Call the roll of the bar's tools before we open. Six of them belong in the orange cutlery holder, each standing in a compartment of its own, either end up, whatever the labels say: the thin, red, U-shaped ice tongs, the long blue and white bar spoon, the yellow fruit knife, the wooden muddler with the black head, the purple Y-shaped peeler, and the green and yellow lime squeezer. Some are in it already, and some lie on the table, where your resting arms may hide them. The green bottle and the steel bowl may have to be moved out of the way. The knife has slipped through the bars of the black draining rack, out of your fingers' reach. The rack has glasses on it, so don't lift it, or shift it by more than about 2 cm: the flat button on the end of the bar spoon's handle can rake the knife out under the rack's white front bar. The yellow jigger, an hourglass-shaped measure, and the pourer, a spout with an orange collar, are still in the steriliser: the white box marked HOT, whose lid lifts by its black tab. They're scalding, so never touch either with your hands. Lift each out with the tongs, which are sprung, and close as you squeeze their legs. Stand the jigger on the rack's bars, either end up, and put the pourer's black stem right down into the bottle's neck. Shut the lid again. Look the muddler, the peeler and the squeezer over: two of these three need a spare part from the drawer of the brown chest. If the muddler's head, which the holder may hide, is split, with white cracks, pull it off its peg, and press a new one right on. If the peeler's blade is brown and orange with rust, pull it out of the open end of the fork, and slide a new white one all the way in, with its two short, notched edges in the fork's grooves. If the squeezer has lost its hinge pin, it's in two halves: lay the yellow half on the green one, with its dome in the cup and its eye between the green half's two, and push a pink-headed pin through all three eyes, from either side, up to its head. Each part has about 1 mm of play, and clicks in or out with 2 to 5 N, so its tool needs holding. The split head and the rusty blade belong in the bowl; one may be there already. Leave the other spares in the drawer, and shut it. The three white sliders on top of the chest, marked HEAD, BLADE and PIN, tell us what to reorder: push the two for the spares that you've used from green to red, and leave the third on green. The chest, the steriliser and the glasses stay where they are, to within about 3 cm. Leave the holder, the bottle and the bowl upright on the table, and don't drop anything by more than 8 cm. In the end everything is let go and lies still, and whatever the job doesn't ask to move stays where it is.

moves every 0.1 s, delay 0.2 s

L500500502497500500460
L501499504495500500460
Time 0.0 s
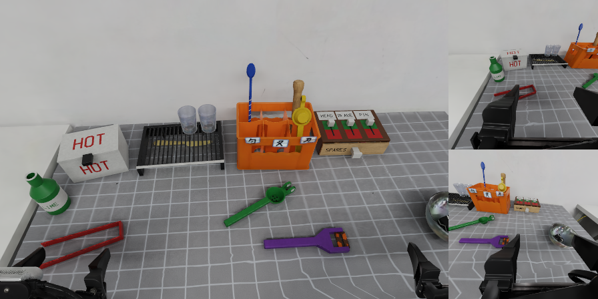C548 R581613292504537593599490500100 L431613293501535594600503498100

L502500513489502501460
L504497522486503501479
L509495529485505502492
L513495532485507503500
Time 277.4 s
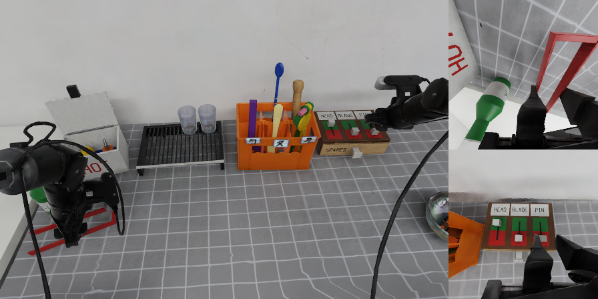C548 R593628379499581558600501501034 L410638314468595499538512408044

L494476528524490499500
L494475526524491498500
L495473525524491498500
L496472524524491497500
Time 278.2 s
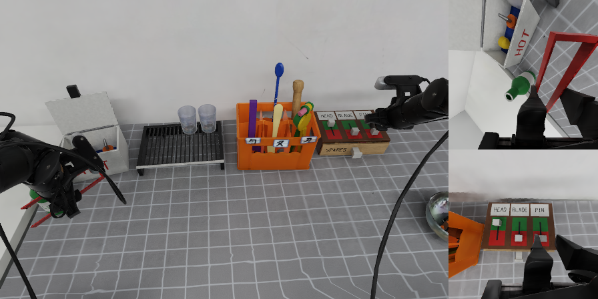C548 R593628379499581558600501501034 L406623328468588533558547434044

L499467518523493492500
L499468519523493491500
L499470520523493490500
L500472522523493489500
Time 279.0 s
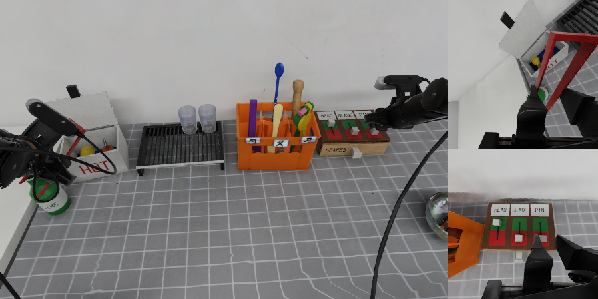C548 R593628379499581558600501501034 L404607339472573563577556469044

L496479532521492485500
L495483534520493484500
L495484535520493483500
L494486536519493483500
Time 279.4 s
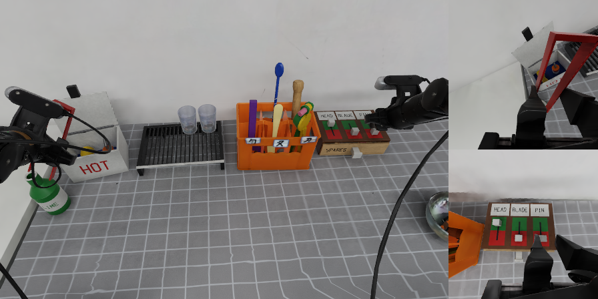C548 R593628379499581558600501501034 L402603347476564573587547487044

L493487536518493483500
L495488525514496489500
L495490523512497488500
L495492522511498487500
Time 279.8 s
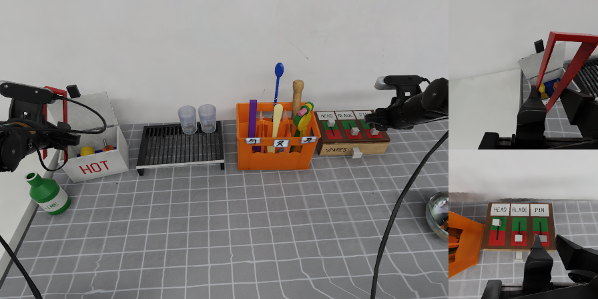C548 R593628379499581558600501501034 L400603357479557580595532502044

L496493521511499487500
L499493519510500488500
L501493516509501490500
L502493514508501491500
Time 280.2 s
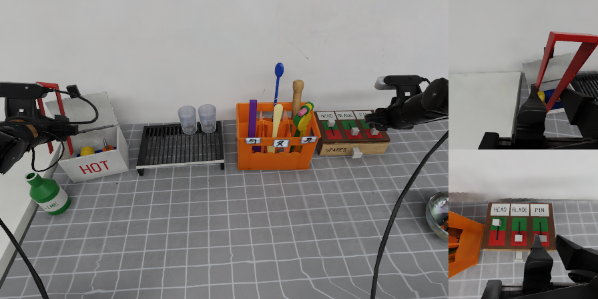C548 R593628379499581558600501501034 L397604363481553583598520510044

L502494513507501491500
L502493512507501492500
L503493512507502493500
L503494511507501493500
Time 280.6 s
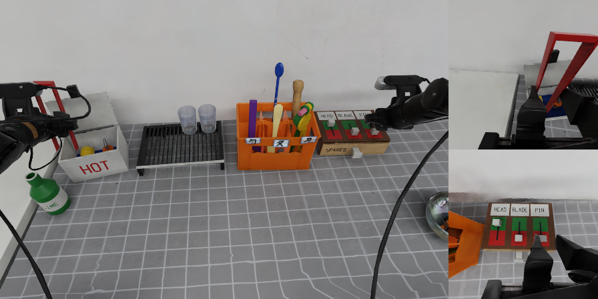C548 R593628379499581558600501501034 L396605366484550585599510513044

L503492509506502495500
L504491506505502497500
L504490505504502498500
L505490505504502499500
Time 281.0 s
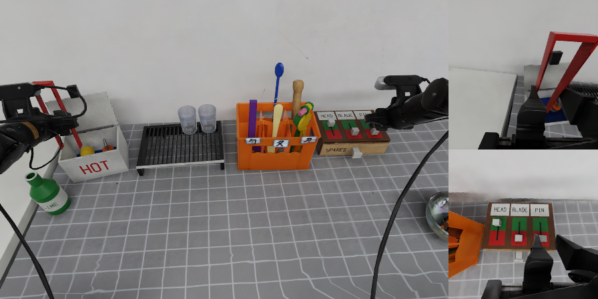C548 R593628379499581558600501501034 L396606368486549586599503514044

L505490504504502499500
L504491504504502499500
L504492503503502499500
L503494502
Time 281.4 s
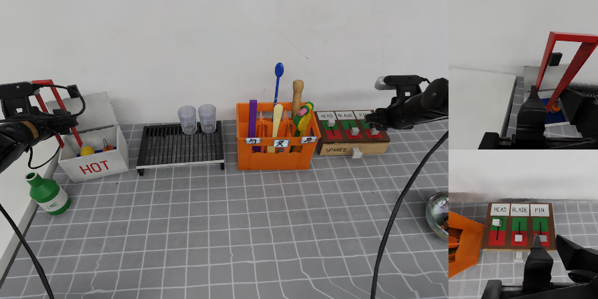C548 R593628379499581558600501501034 L396605369487548587599503513044

L501496501
L500498500
hold
hold
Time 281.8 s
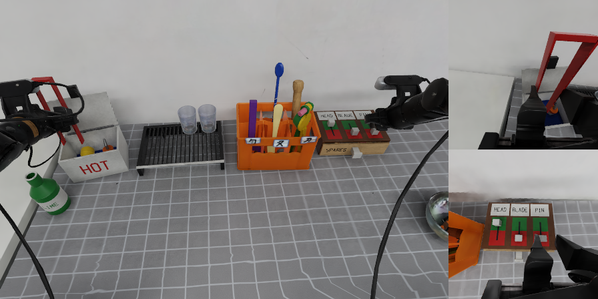C548 R593628379499581558600501501034 L397604370489547588599501512044

hold
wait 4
L501505500501497500500
L501510500501494500500
L500521499500495501500
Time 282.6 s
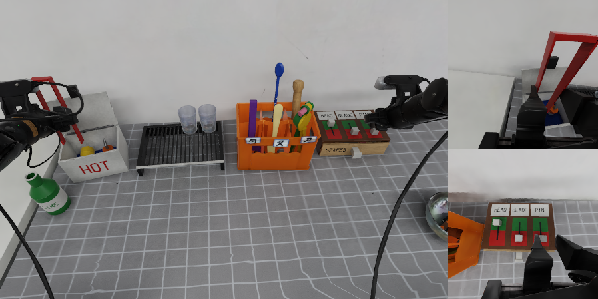C548 R593628379499581558600501501034 L396604370488546588599501513044

L503532499498497500500
L502538499
L501538499
L502529499
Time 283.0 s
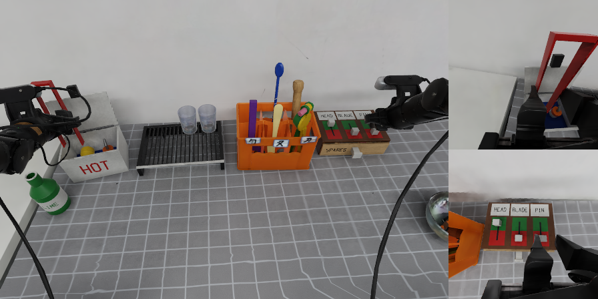C548 R593628379499581558600501501034 L395608370483544588598502518044

L501524499
L501522498
L502518498
L502519498
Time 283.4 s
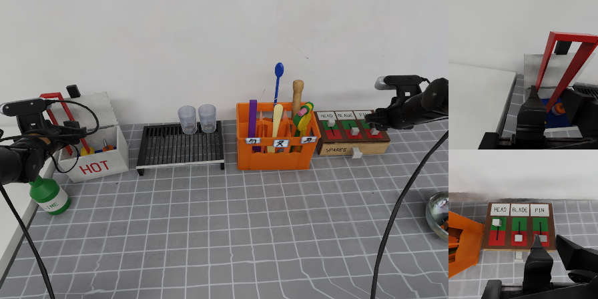C548 R593628379499581558600501501034 L396615370484545588598502517044

L502518498
L502517498
L501517497
L501518497
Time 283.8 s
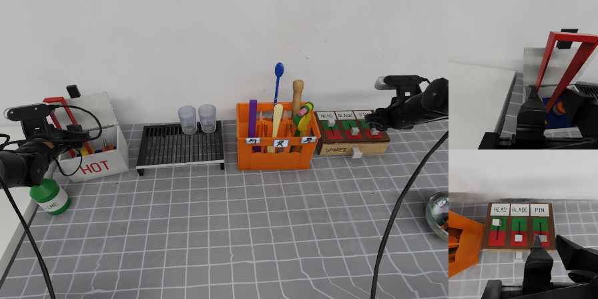C548 R593628379499581558600501501034 L396618370484545588599501517044

L502517497
L502517497
L501516497
L501514497
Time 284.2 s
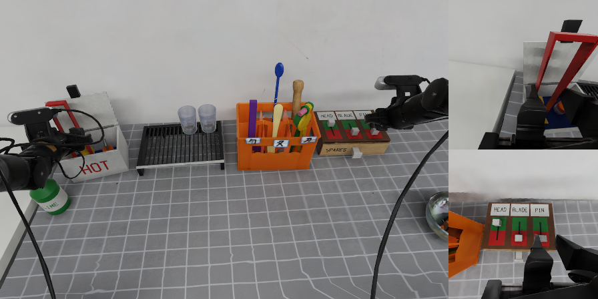C548 R593628379499581558600501501034 L396620370484545588599501517044

L501512497
L501510497
L501510497
L501510496
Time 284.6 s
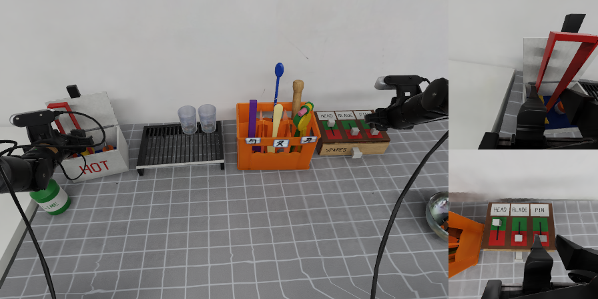C548 R593628379499581558600501501034 L396622371484545588599501517044

L501510496
L501508497
L501505499
L501502500
hold
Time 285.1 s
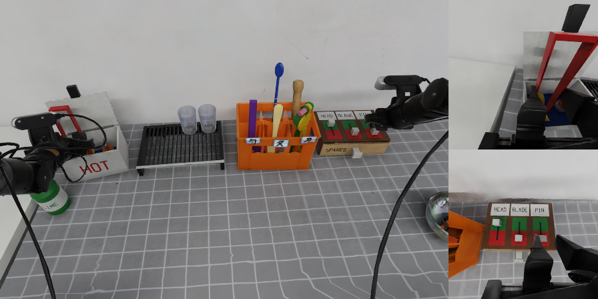C548 R593628379499581558600501501034 L396624370484546587599501517044

hold
hold
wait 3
L500500500500499500483
L500500499500499500483
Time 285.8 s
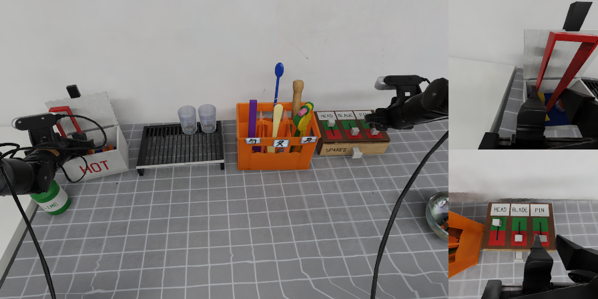C548 R593628379499581558600501501034 L396624370484546587598501517044

L500500499500500500492
L501500500500500500493
L501500500500500500493
L501500500500500500493
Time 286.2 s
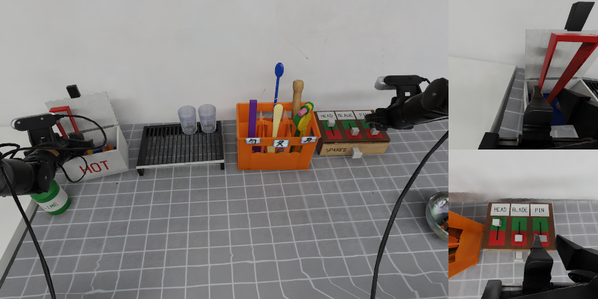C548 R593628379499581558600501501034 L396624369483546587598501518034

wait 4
L502495500500501500504
L503491500500501500490
L503485500
L502479500500501500504
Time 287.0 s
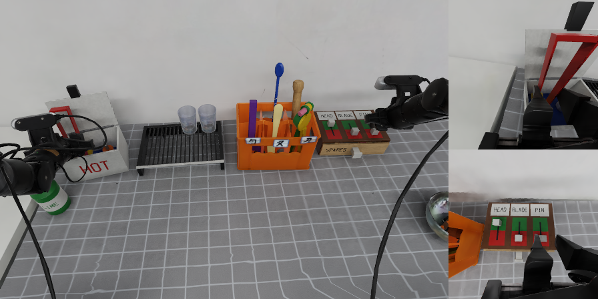C548 R593628379499581558600501501034 L396624369483546587598501518034

L500470501
L499462502502500501490
L499454503
L499450503502500501504
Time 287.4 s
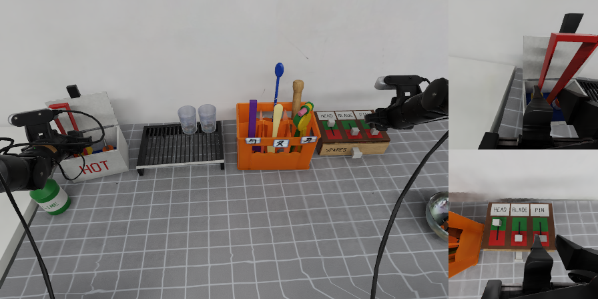C548 R593628379499581558600501501034 L397620368484548586598501518034

L499456502
L498463501501500501490
L498476501
L498485501501500501504
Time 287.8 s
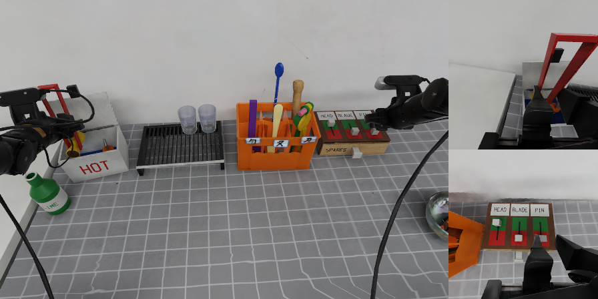C548 R593628379499581558600501501034 L397607369484547587598501518034

L497489502
L497489502502499501490
L497489502
L497489502502499501504
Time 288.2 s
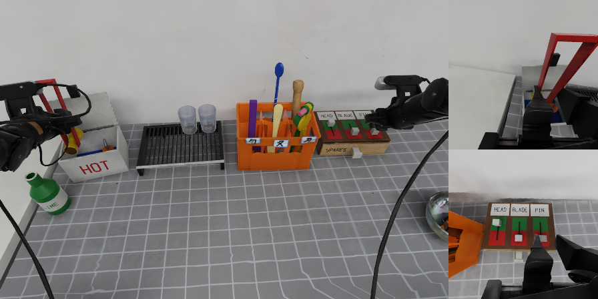C548 R593628379499581558600501501034 L397605369485548586599501517034

L497490502
L498493501501500501490
L499497500
L499500500500500500504
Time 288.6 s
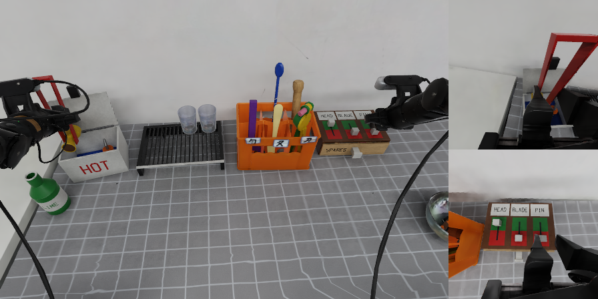C548 R593628379499581558600501501034 L397603369484547587598501518034

hold
L499501500500500500490
hold
L500500500500500500504
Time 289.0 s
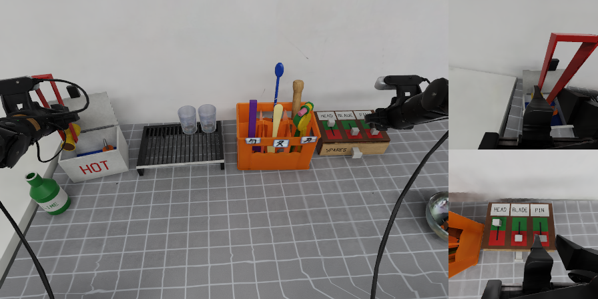C548 R593628379499581558600501501034 L397602369484546587598501518034

hold
L500500500500500500490
L503500500499501503490
L506499500498503505504
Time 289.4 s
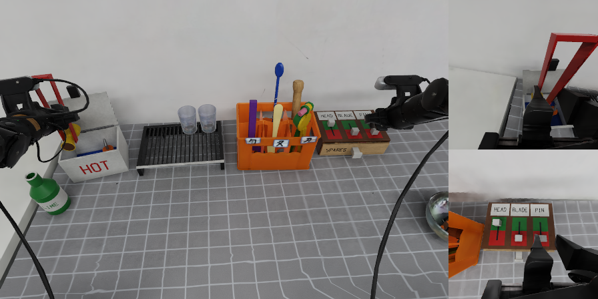C548 R593628379499581558600501501034 L397602369484546587598501518034

L513497499496506511500
L520495499494509514490
L525494499493511518490
L525493498493511518504
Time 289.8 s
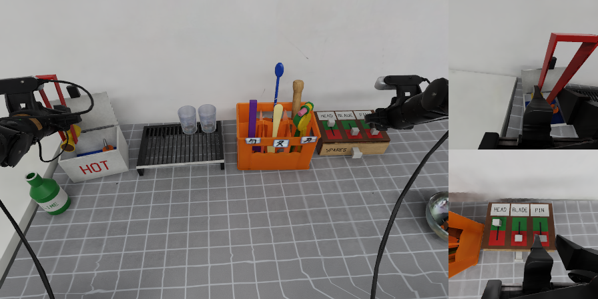C548 R593628379499581558600501501034 L399602369484548586599509514034

L525494497493512519500
L524494496493512519490
L524494495493512519490
L523494493493512519504
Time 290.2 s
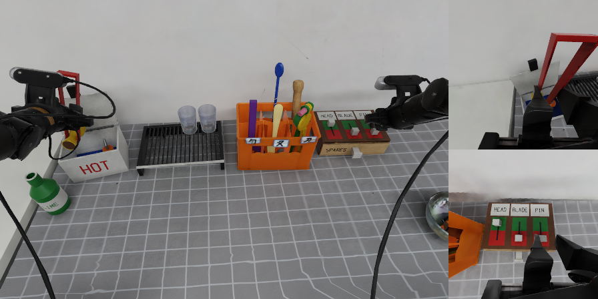C548 R593628379499581558600501501034 L407600369485551585596528499034

L523495492493513519500
L522496492492513519490
L521497492492513518490
L521499492492513518504
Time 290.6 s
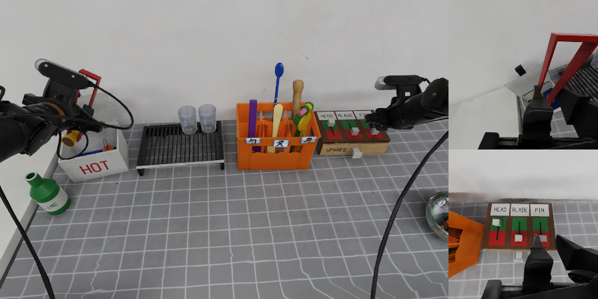C548 R593628379499581558600501501034 L414598367486554583586548483034

L522500493492513517500
L522501493492513517490
L521501494491514518490
L521502494491514517504
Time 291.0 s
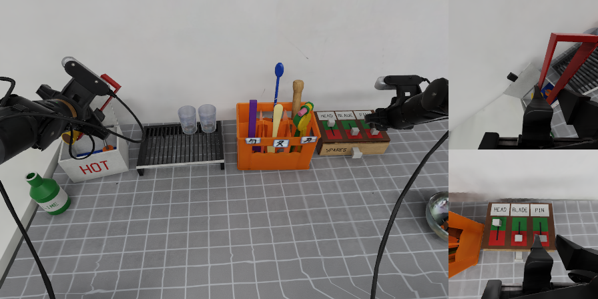C548 R593628379499581558600501501034 L421598364488559580571561466034

L520504495491513517500
L520506495491513517490
L520508496490513516490
L519510497490514517504
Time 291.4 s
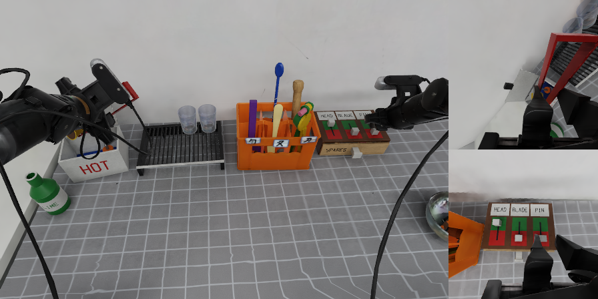C548 R593628379499581558600501501034 L428598363488564576552569450034

L519514498489513518500
L519516498488513517490
L518518499488513517490
L517518500488513518504
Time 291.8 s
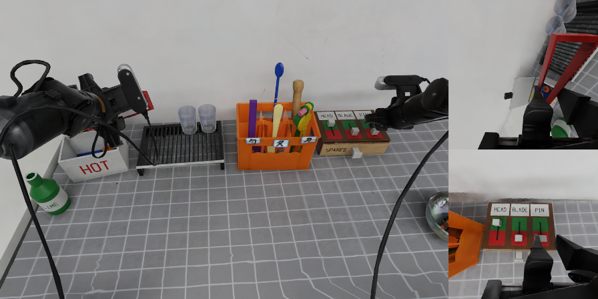C548 R593628379499581558600501501034 L434599362488568572531572437034

L517520500487513517500
L517520500487513518490
L516522501487513518490
L516523501486513517504
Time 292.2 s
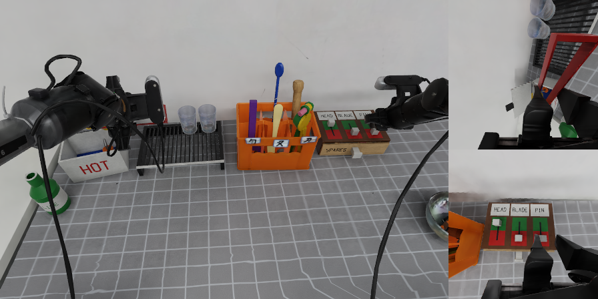C548 R593628379499581558600501501034 L440604363485574566508567426034

L515524500486513517500
L515524498486514517490
L516524496486514516490
L516524495485514516504
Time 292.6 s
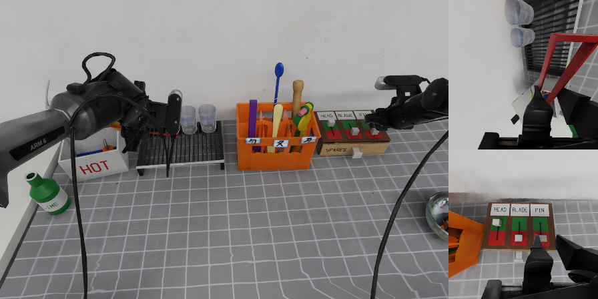C548 R593628379499581558600501501034 L446609364481579558485556419034

L516524494485514516500
L516524493485514516490
L516525491485514515490
L515524490485515515504
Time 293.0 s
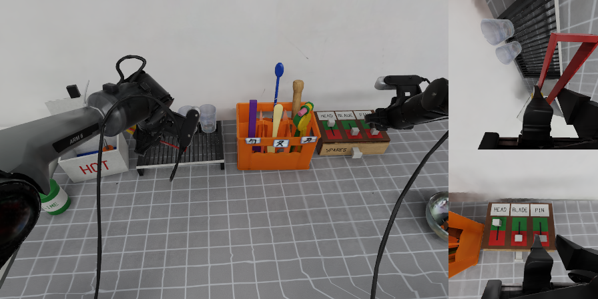C548 R593628379499581558600501501034 L451616363476583551463541416034

L514524489484515515500
L514523489484514514490
L509518490488509510490
L506517490490507508504
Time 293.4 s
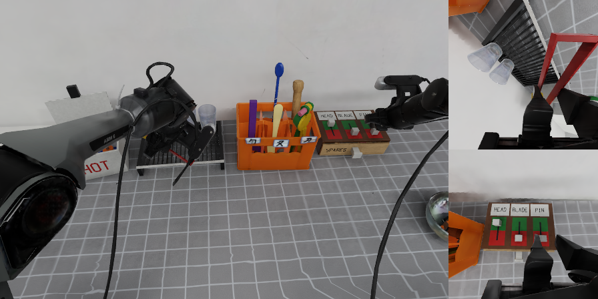C548 R593628379499581558600501501034 L457622362472585544444523420034

L504517491492505507500
L503517492493505506490
L503515492493504506490
L501514494495503505504
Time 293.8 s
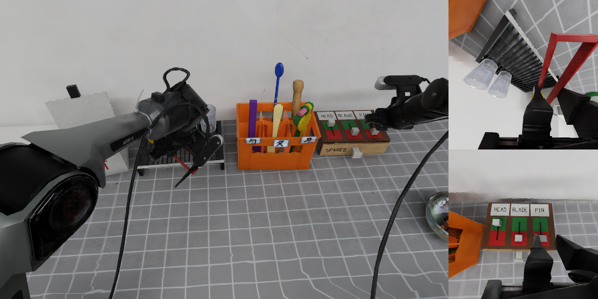C548 R593628379499581558600501501034 L460626361469586540437512424034

L500514495496502504500
L499514495497501503490
L499514496497501503490
L498513495497501503504
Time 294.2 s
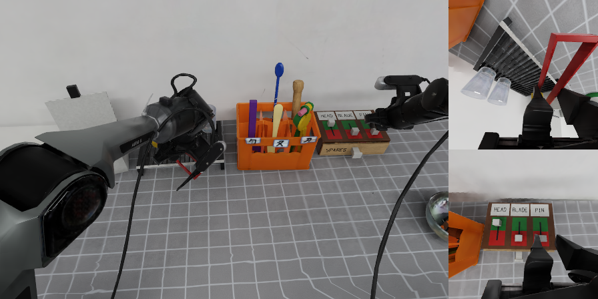C548 R593628379499581558600501501034 L461629360468587538434508425034

L498511495498501502500
L498508495498501502490
L498507495498500502490
L498506495498500502504
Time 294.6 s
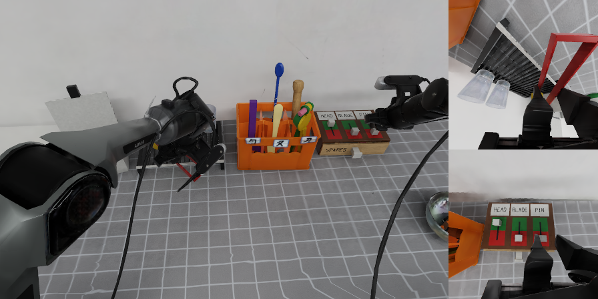C548 R593628379499581558600501501034 L461631360468587537434507425034

L498506495498500502500
L498506496498500502490
L499504497
L499503498499500501504
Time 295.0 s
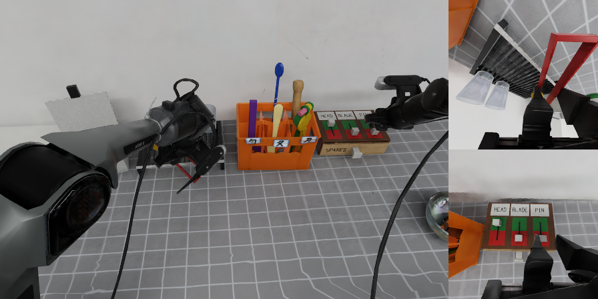C548 R593628379499581558600501501034 L461632359467587537434507425034

hold
L499501500499500500490
hold
L500499500500500500504
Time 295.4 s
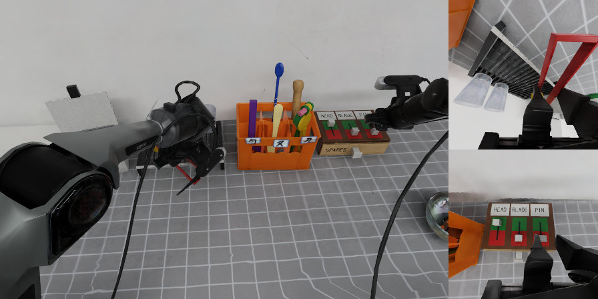C548 R593628379499581558600501501034 L461632359467587536434506426034

hold
L500499500500500500490
hold
L500499500500500500504
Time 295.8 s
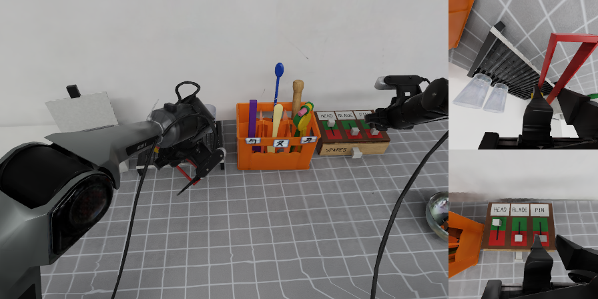C548 R593628379499581558600501501034 L461633359466587536434505425034

L500500500
L499502500499500501490
L499504500
L499506500498500501504
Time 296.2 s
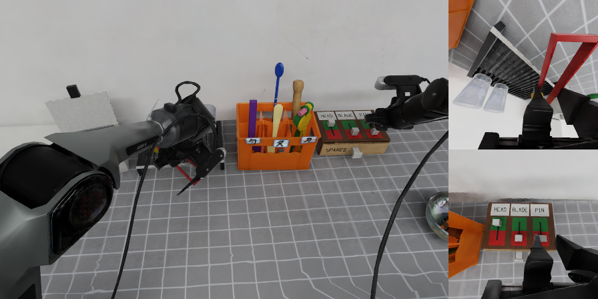C548 R593628379499581558600501501034 L461633359466587536434505425034

L500507500
L500507500498500502490
L500506500
L500505501498500501504
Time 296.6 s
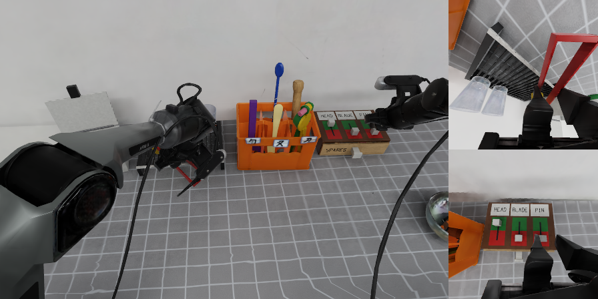C548 R593628379499581558600501501034 L461635359466587535433504426034

L500503500
L500501500499500501490
hold
L500501500499499500504
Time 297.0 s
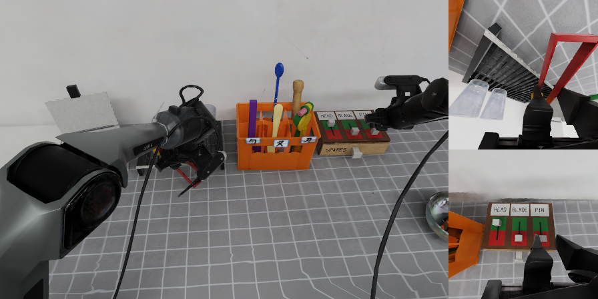C548 R593628379499581558600501501034 L461636359465587534433502426034

hold
L500501499500500500490
hold
L500501499500500500514
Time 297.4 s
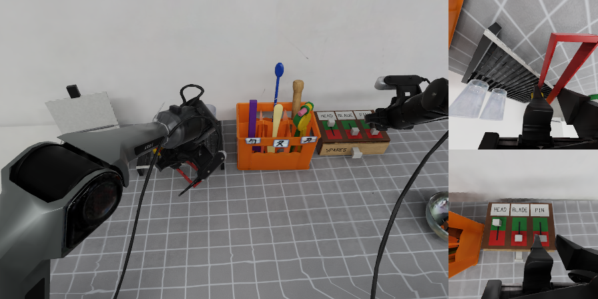C548 R593628379499581558600501501034 L461636359464587533434501425034

L500501499500500500510
hold
hold
hold
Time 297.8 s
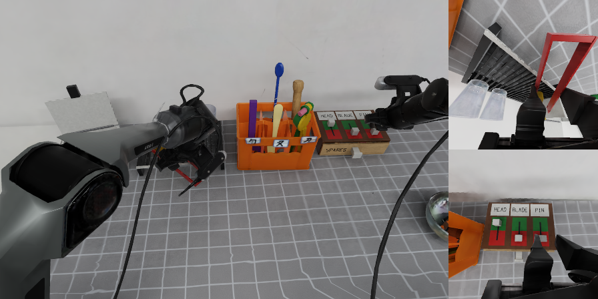C548 R593628379499581558600501501034 L461636359464587533434501425045

hold
hold
hold
hold
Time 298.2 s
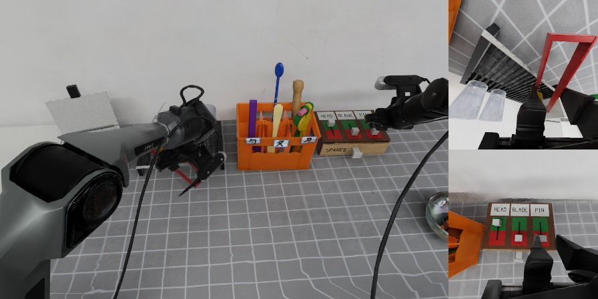C548 R593628379499581558600501501034 L460636359464587533434501425045

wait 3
L505499496
L510498492
L516497487
L519495484
L516482484
L511469485
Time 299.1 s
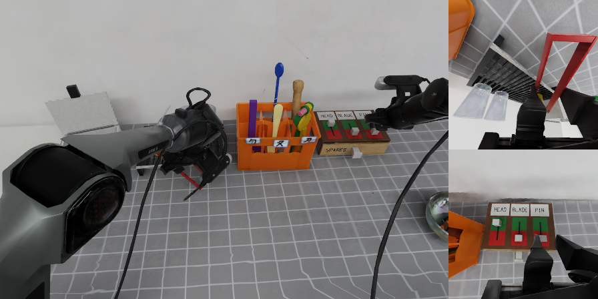C548 R593628379499581558600501501034 L465636356465587534433502426045

L505465493501496497500
L502466501504493492500
L499473509507491488500
L496479513509489486500
